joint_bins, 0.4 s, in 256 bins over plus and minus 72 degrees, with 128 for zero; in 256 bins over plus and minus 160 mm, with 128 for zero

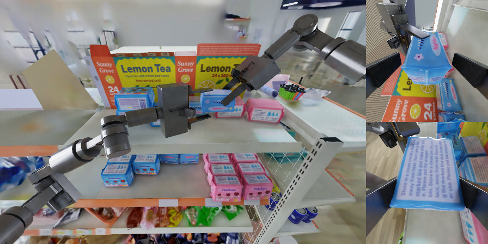R joints 16 70 11 -47 130 91 -52, 564 -148 506, -7 70 -71, 100 1 -9, 73. L joints 19 86 -28 -101 -33 38 49, 535 -88 496, 44 -90 -3, -10 -1 -99, 93. Torso joints 397. Base. Head 0 33. Camera 55 0 733, 84 0 -55, 0 -100 0

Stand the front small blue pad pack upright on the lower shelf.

128 128 128 128 128 128 128 179 127 132 129 133 129 126 128 135 128 128 128 128 128 128
